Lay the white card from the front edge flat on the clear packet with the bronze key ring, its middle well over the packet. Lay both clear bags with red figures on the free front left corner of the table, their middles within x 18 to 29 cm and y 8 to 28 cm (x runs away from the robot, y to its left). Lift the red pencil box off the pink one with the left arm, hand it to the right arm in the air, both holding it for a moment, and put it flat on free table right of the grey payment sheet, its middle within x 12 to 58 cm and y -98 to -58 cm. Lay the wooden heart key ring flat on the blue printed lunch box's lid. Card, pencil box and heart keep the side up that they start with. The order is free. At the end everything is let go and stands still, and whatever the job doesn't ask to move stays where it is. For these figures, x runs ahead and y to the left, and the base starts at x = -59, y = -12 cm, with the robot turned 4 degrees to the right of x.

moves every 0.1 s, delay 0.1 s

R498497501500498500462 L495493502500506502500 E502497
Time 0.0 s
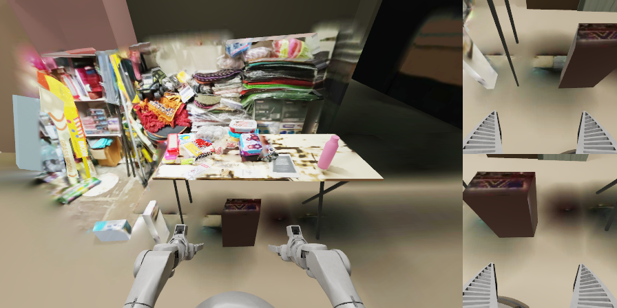C537 R561715349499587549600501501118e553609231 L450714349500587550600501499119e436609232 E500536

R495494502500496500462 L491487503499512505500
R491489504500493500480 L484484504499514507500
R489484506500492500500 L484483505499514507500
R487478510501489499500 L480478507499518509500
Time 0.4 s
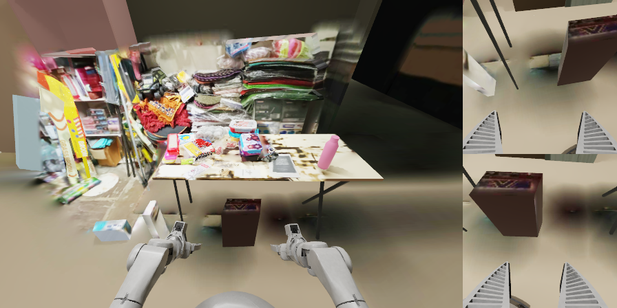C537 R557711349494587548600501509078e557610231 L447709350504587548598507480119e426606235 E500536

R484475511501486499500 L477472508499522511500
R485472512501485499500 L471469510499524512500
R485470513501484498500 L471469510498525513500
R484469513501484498500 L469468511499525513500
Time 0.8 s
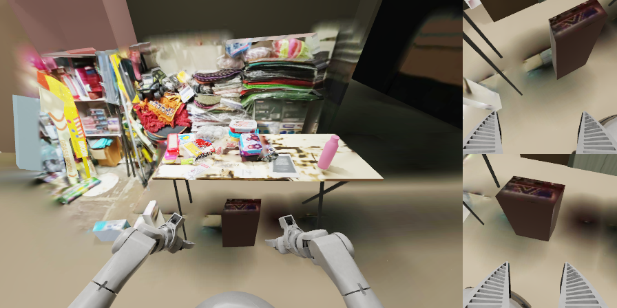C537 R548701352484587547595501530078e566610234 L440698352508590544583519448119e407596243 E500536

R485469512501484498500 L469467513500525513500
R484470510500484498500 L471466513500525513500
R483471509500484498500 L473465513499526512500
R484470508500484498500 L473465514499526512500
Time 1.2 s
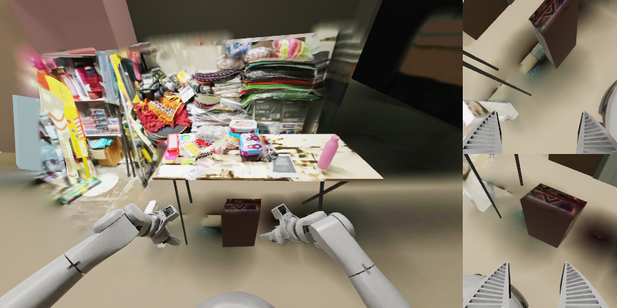C537 R540690355476588542586499552078e577609243 L431686355509592538556528422119e391579253 E500536

R483470507499484498500 L472465515500525512500
R484471506499484497500 L474466514500525512500
R485471506500484497500 L476466512500526512500
R485471504500485496500 L475466512500526511500
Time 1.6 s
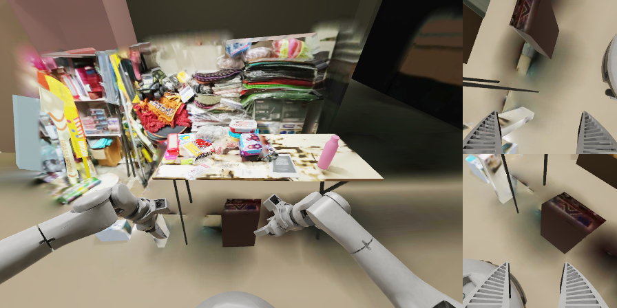C537 R531678354469590532569498573078e588604257 L421672360507594534514532406119e382560260 E500536

R485471503500485496500 L475467512499526511500
R485471502499485496500 L475468511499525512500e495475506
R486472502499485496500 L476467512499525512500e497480504
R487471502500485495500 L478470509498525511500
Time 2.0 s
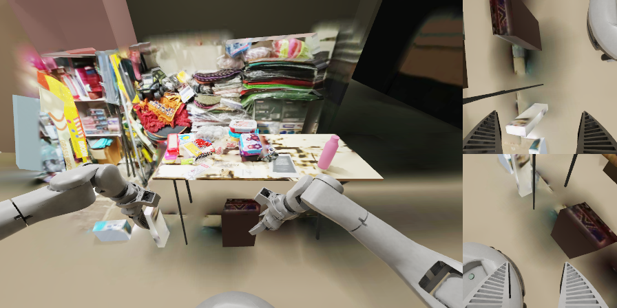C537 R523669351467592521550498587078e595595271 L412660363504596529474529408119e380549263 E500536

R487470502500485495500 L478468511499525511500
R488470504500486494500e515454554 L477467512499526511500
R488469506501486494500e508454552 L478467511499526511500
R490465513503487494500 L478466512499525510500
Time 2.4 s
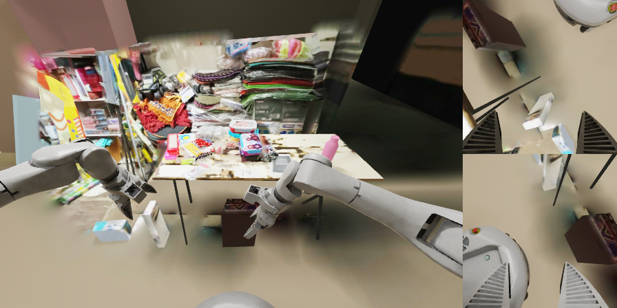C537 R518662346470595511532499595078e599583286 L405650366500597526442521421119e380544266 E500536

R484469504500486495500 L478467511499525510500
R483473498499486495500 L480467512500525510500
R484473501501487495500 L482468511499524510500
R486477502501489496500 L485474509499519508500
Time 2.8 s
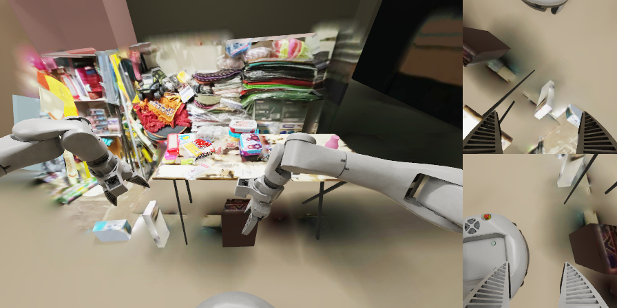C537 R511653343477597503511500599078e596570300 L396637369494597524415507449119e381540271 E500536

R489481503501491497500 L489478510500515506500
R492487504501494498500 L489481507500514506500
R494490503501496499500e496480512 L489482507500514506500e502486509
R497494503e499485508 L493488505500508503500e501487506
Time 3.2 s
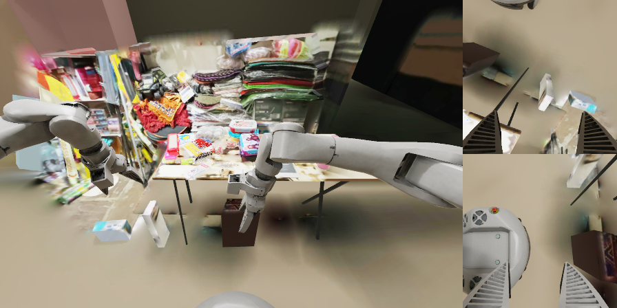C537 R509649342479598500503500600078e593564306 L392632371491597524406500466119e381538274 E500536

R498494507 L495487507
R499498503 L498496503
hold
hold
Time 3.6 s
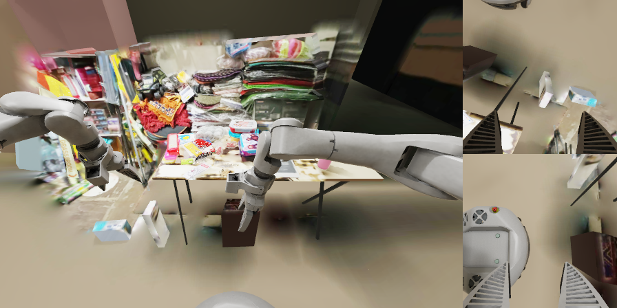C537 R508648343479598501502499600078e593561307 L391629372491596525406500466119e382536275 E500536

hold
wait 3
B505499499
B510499498
B514498498
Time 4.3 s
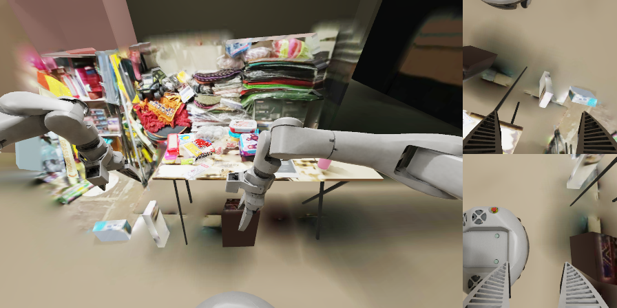C537 R508648343479598501502499600078e593561308 L391629372491596525406500467119e382536276 E500536

B518498498
B520497498
B521497498
B521496498
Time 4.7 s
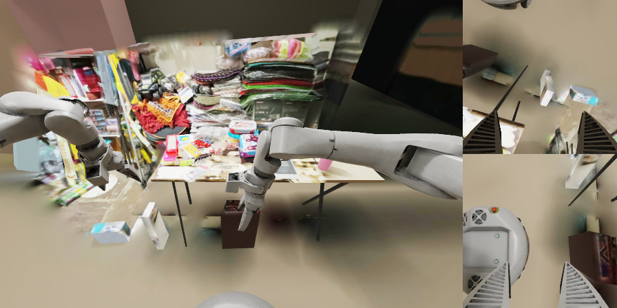C538 R510648341479598501502499600078e595562306 L393630370491596525406500466119e383536273 E500536

B521496498
B521496498
B521496498
B521496498
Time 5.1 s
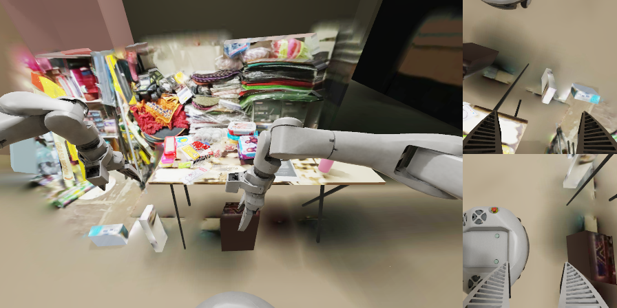C537 R508644344479598501503499600078e593558308 L391626373491596525406500467119e381533276 E500536

B521496498
B522496498
B522496498
B522496498
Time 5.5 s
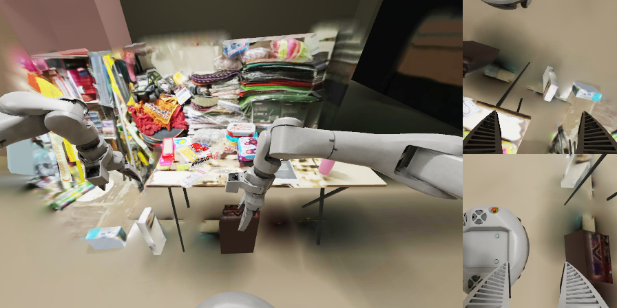C537 R511644343479598501501499600078e596557308 L394626371491596525406500466119e385532274 E500536

B521495498
B521495498
B521495498
B521496498
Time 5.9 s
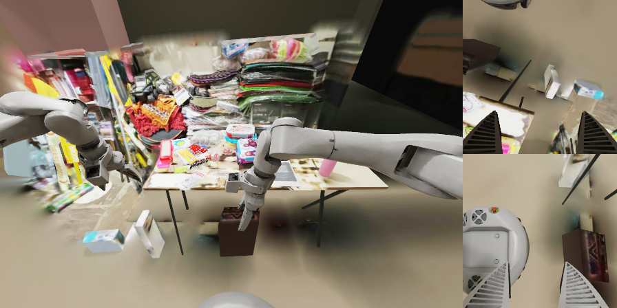C537 R509647341479598501502499600078e594561306 L392629370491596525406500466119e382535273 E500536

B521496498
B521496498
B521496498
B521496498
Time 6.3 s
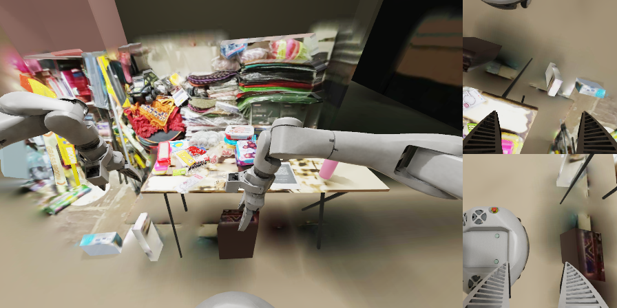C536 R510646345479598501502499600078e596560310 L393628373491596525406500466119e384535276 E500536

B521496498
B521496498
B521496498
B522496498
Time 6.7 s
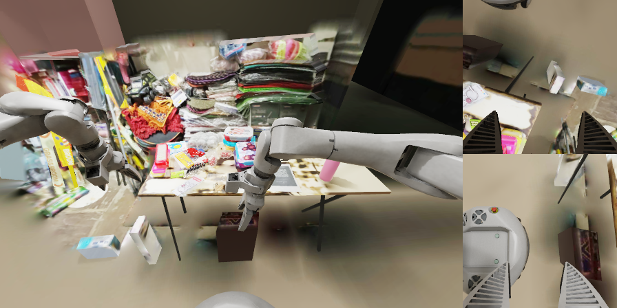C537 R510646341479598501502499600078e595559306 L393628369491596525406500466119e384534273 E500536

B522496498
B522496498
B521496498
B521496498
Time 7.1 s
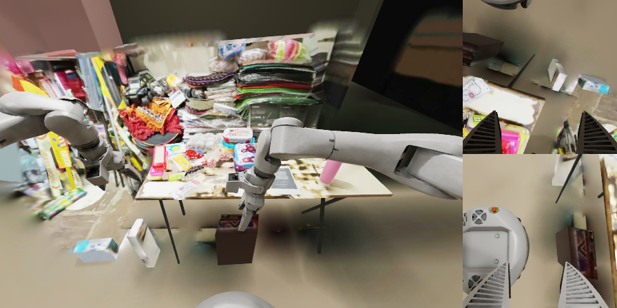C537 R506645343479598501503499600078e591559306 L389627372491596525406500467119e379533275 E500536

B521495498
B521495498
B521495498
B521496498
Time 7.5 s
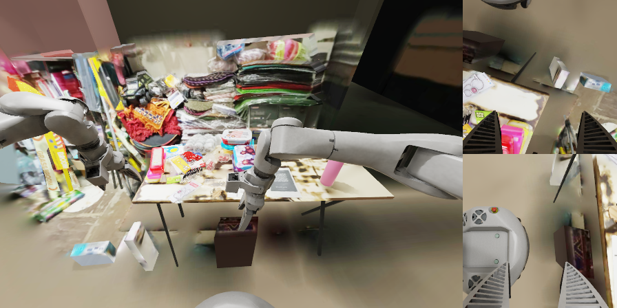C537 R509646349479598501502499600078e594559313 L392627377491596525406500466119e383534280 E500536

B521496498
B521496497
B521496497
B521496498
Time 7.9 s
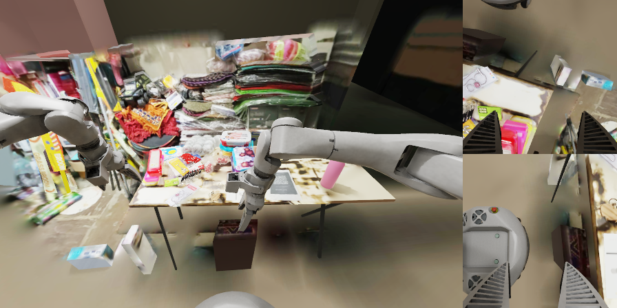C537 R507650340479598501503499600078e592563304 L390632369491596525406500467119e380538272 E500536

B522496498
B522496498
B522496498
B521496498
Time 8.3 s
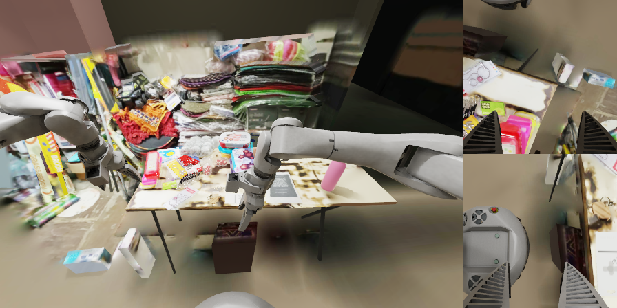C537 R508648345479598501502499600078e593561309 L391629374491596525406500466119e381536277 E500536

B521496498
B521496498
B521496498
B521496498
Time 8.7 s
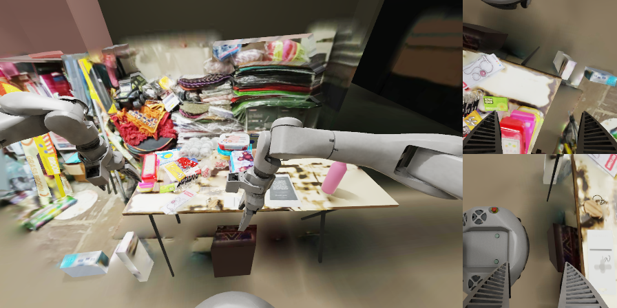C537 R510647344479598501502499600078e595561308 L393629373491596525406500467119e383535277 E500536

B521495498
B521495498
B521496498
B522496498
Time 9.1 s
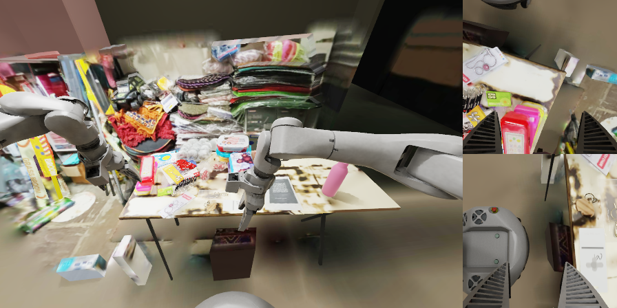C537 R510649346479598501502499600078e595563310 L393631374491596525406500466119e383537278 E500536

B522496498
B522496498
B522496498
B521496498
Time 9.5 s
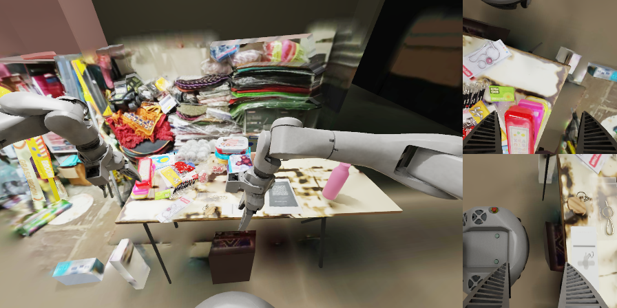C537 R510647343479598501502499600078e595561308 L393629372491596525406500466119e383535275 E500536

B521496498
B521496498
B521496498
B521496498
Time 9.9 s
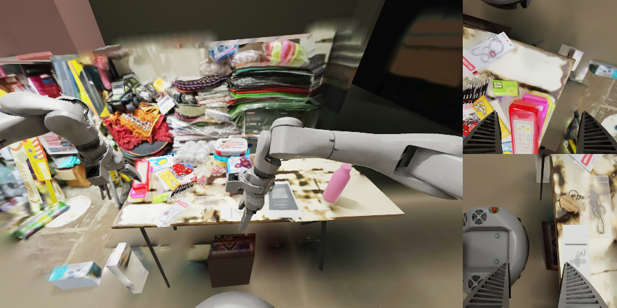C537 R508649342479598501503499600078e593562306 L391630372491596525406500467119e381537276 E500536

B521496498
B521495498
B521495498
B521495498
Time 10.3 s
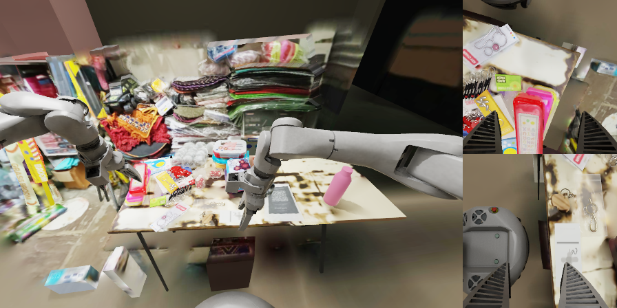C537 R510646341479598501502499600078e594560305 L393628370491596525406500467119e383534274 E500536

B521496498
B522496498
B522496498
B522496498
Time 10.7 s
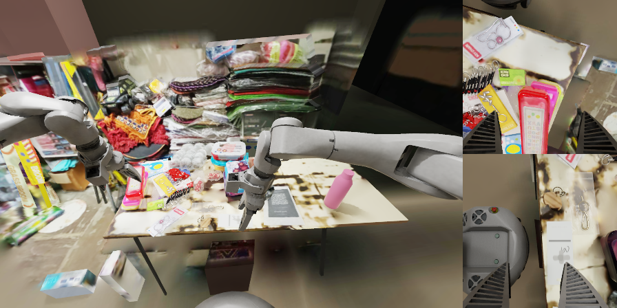C537 R511645343479598501502499600078e596559307 L394627372491596525406500467119e384533275 E500536

B522496498
B521496498
B521496498
B521496498
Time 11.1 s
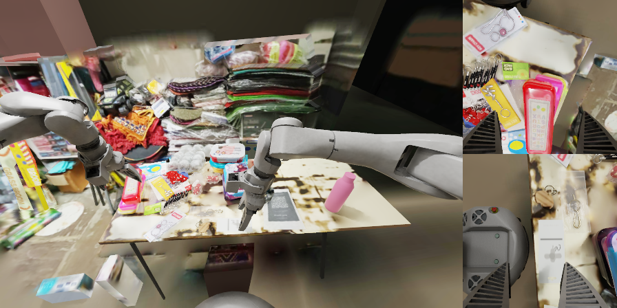C537 R509647345479598501502499600078e594561310 L392629373491596525406500466119e383535276 E500536

B521496498
B516496498
B511497499
B507498499
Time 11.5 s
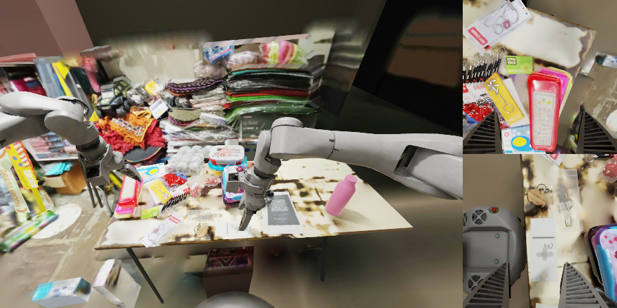C537 R510647341479598501502499600078e595560305 L393629369491596525406500466119e384535272 E500536

hold
hold
hold
hold
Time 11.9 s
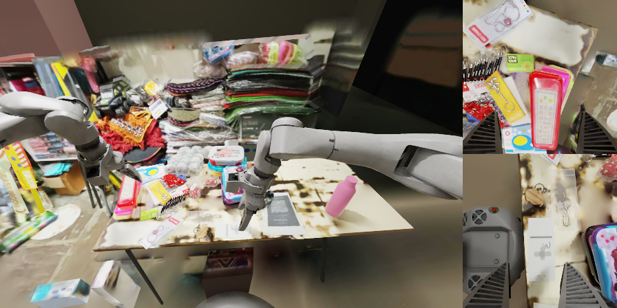C537 R509649340479598501501499600078e594563305 L391631368491596525406500466119e383538271 E500536

hold
R497507501500500500488
R493514502500499500488
R487527502500499500494
R483536505
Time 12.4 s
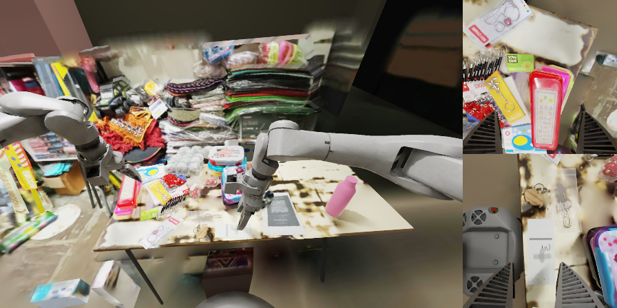C537 R506654342479598501501499600065e591565306 L391631368491596525406500466119e383538271 E500536

R483540502499499500500e482513501
R484539502e483511501
R489527502
R495520499
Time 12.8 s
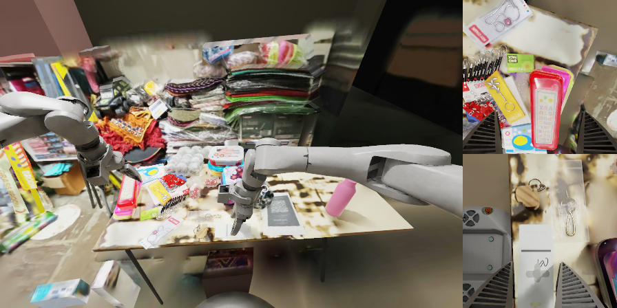C537 R500668343479598500500500600065e586569305 L391631368491596525406500466119e383538271 E500536

R500512499
R500505499
R500502500
R501502500
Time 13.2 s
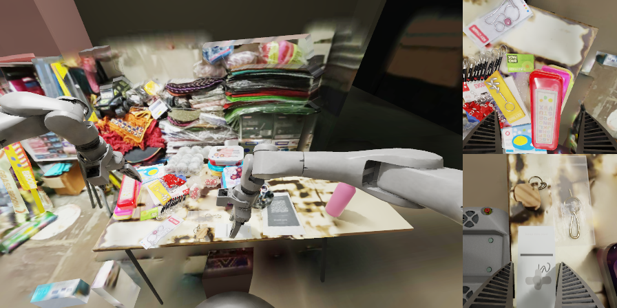C537 R500671343479598500500500600065e585571305 L391631368491596525406500466119e383538271 E500536

R501502500
R501502500
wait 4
R501502500
R501504500
R500504500
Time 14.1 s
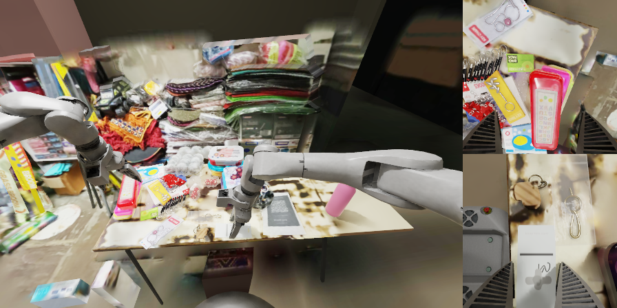C537 R500672343479598500500500600065e585572305 L391631368491596525406500466119e383538271 E500536

R500504500
R499503500
R499503499e500495503
R499502499e500495503
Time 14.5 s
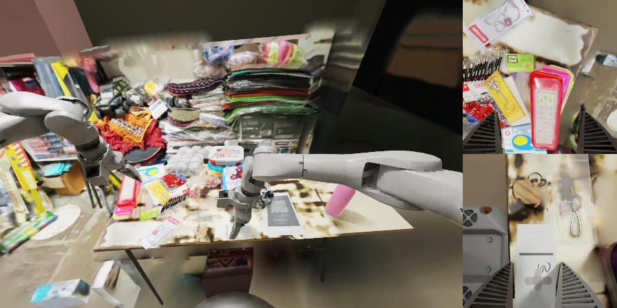C537 R501673343479598501500499600065e585572304 L391631368491596525406500466119e383538271 E500536

R500500500 B500500500
R500500500
R500497497
R500496498
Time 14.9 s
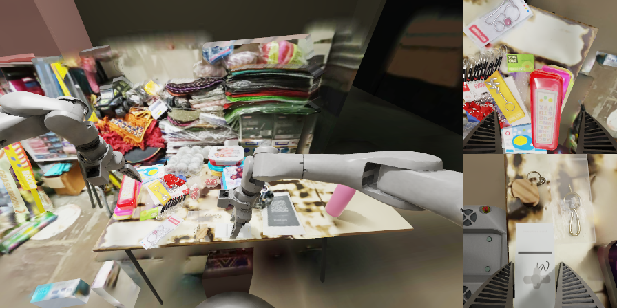C537 R501672343479598501500499600065e585572304 L391631368491596525406500466119e383538271 E500536

R500497500
R500498500
R500498500
hold
R499499500
R499500500
hold
R500501499
hold
Re500494504
Re500494504
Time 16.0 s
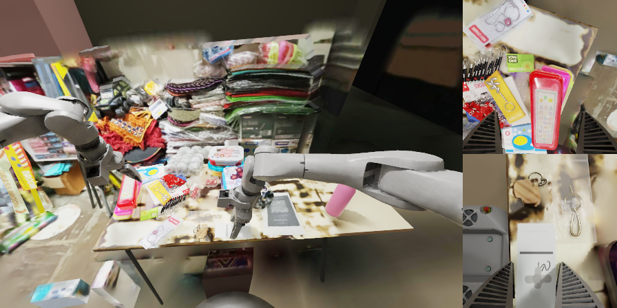C537 R501673341479598499500501600065e585571304 L391631368491596525406500466119e383538271 E500536

R499499505
hold
hold
hold
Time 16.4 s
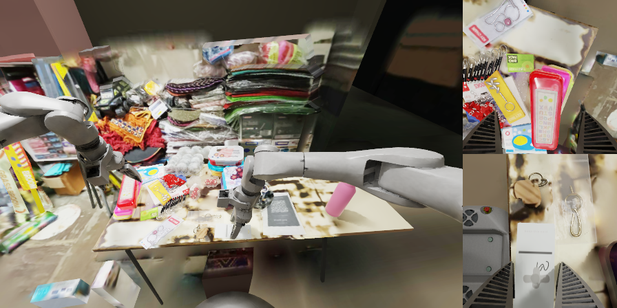C537 R501672343479598501500499600065e585570305 L391631368491596525406500466119e383538271 E500536

hold
hold
hold
hold
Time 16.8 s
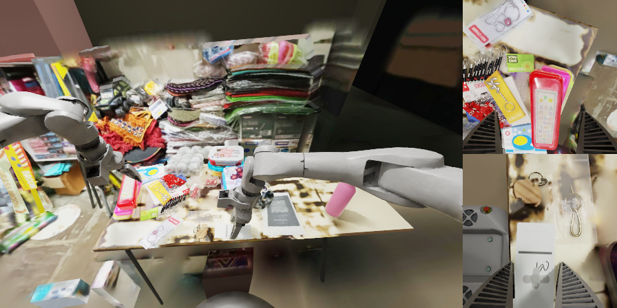C537 R501672342479598500500500600065e585570305 L391631368491596525406500466119e383538271 E500536

hold
R500499500500500499495
R500499500500500499495
R501499500500500500494
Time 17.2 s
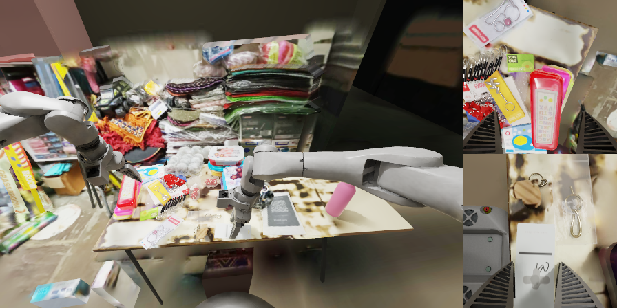C537 R501672343479598501500499600060e585570305 L391631368491596525406500466119e383538271 E500536

R502500500500500500494
R500500500500500500494
R499500499500499500494
R499500499500499500494
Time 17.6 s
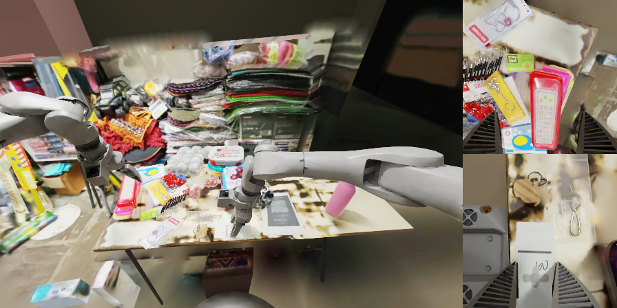C537 R501672343480598500500499600051e585570305 L391631368491596525406500466119e383538271 E500536

R499499500500500500494
hold
hold
hold
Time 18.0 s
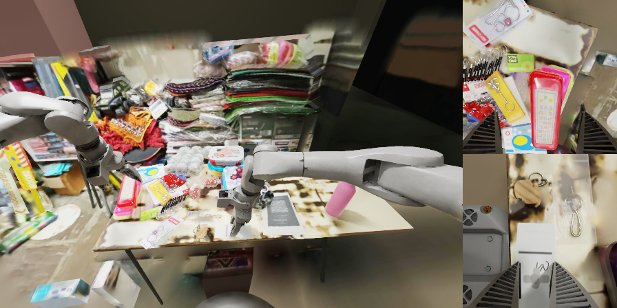C537 R501672343479598501499499600046e585570305 L391631368491596525406500466119e383538271 E500536

hold
R501500500500500500521
R500500500500500500520
R500500500500500500512
hold
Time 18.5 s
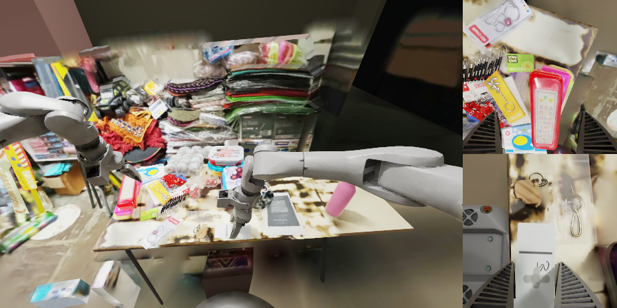C537 R501672342479598501499499600064e585570305 L391631368491596525406500466119e383538271 E500536

hold
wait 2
R499500500500497500500
R498501499500494500500
R498500503501495500500
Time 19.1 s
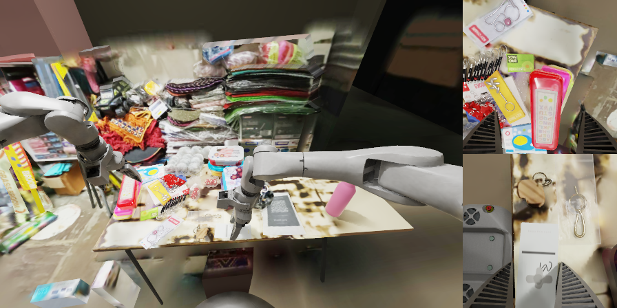C537 R501672341480598499496500600065e585569306 L391631368491596525406500466119e383538271 E500536

R498499504
R499500504
R500501503
R500501502
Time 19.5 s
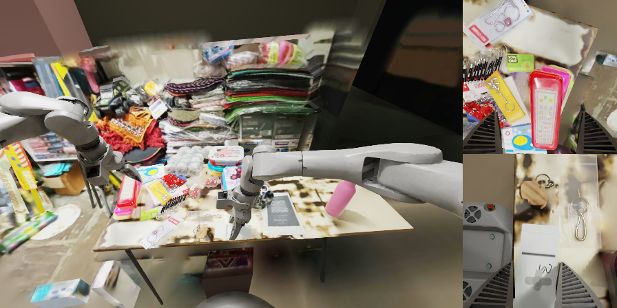C537 R500672342480598499494500600065e585568306 L391631368491596525406500466119e383538271 E500536

R500502502
R500501502e501495502
Re501495502
R499499502
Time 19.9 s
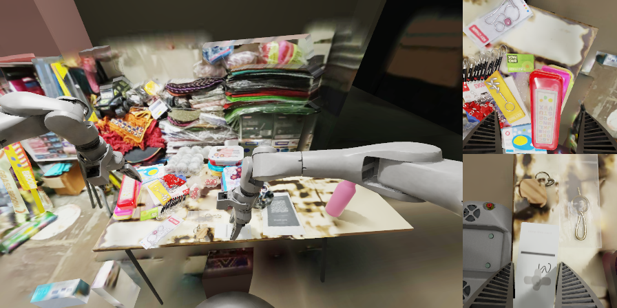C537 R500673342480598499493499600065e585568307 L391631368491596525406500466119e383538271 E500536

hold
hold
hold
hold
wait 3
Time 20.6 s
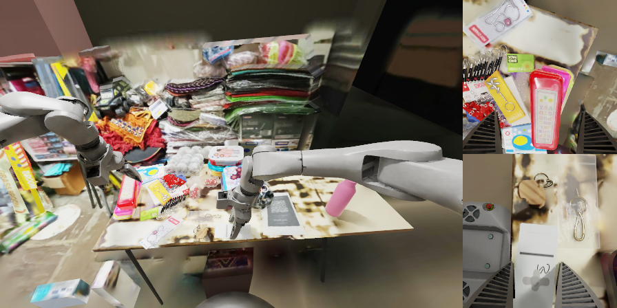C537 R500672343479598500494499600065e585568307 L391631368491596525406500466119e383538271 E500536

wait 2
R500500499500503500500
R500500499500506500500
R501502496499506500500
R502504494499505500500
R501503495
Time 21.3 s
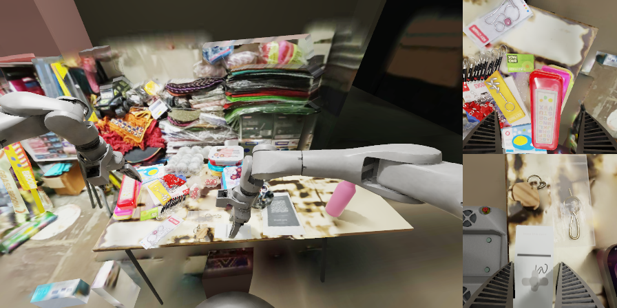C537 R500672343479598502501498600065e584569306 L391631368491596525406500466119e383538271 E500536

R501504495
R501503497e500496502
R501502498e501495503
hold
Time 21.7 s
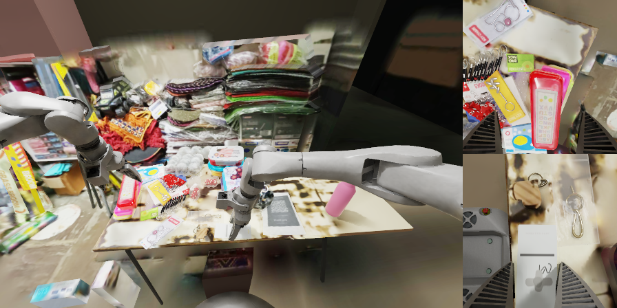C537 R500673342479598501502499600065e585570306 L391631368491596525406500466119e383538271 E500536

hold
hold
hold
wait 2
R500501500
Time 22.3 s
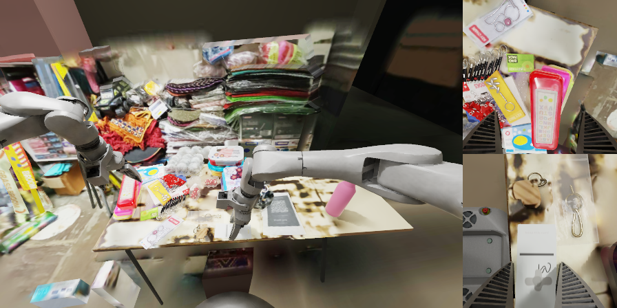C537 R500673342479598501502499600065e585569306 L391631368491596525406500466119e383538271 E500536

hold
Re500495503
Re500495503
hold
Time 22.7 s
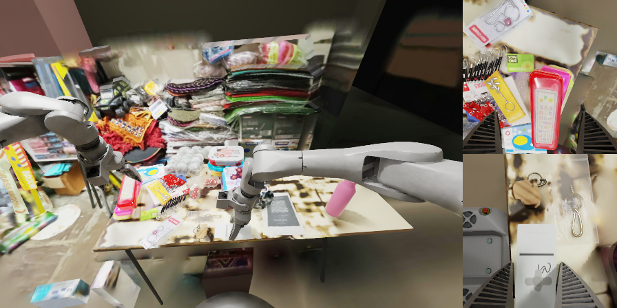C537 R500673342479598501502499600065e585568307 L391631368491596525406500466119e383538271 E500536

hold
hold
R500501500500500500495
R500500500500500500495
R500500500500500500495
